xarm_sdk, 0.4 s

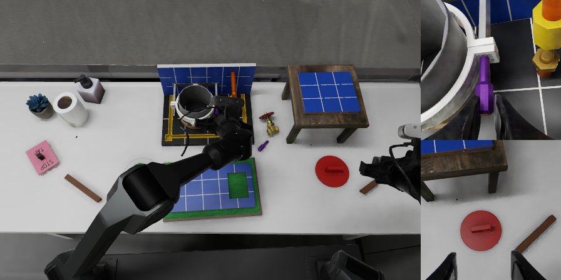R 203 -358 282, 59 -10 -80, -16 -99 0, 37. L 430 -25 75, 70 19 -69, 1 -96 -26, 12. Camera 3 5 849, 42 -1 -91, -2 -100 0
right.set_servo_cartesian([203.5, -358.3, 282.5, 179.9, -36.6, -9.4])
right.set_gripper_position(323)
left.set_servo_cartesian([430.2, -25.1, 74.8, -159.1, -42.2, -14.0])
left.set_gripper_position(110)

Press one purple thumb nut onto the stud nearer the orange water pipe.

right.set_servo_cartesian([203.7, -358.6, 282.6, 179.8, -36.6, -9.4])
right.set_gripper_position(326)
left.set_servo_cartesian([430.0, -25.1, 74.8, -159.2, -42.3, -14.1])
left.set_gripper_position(218)
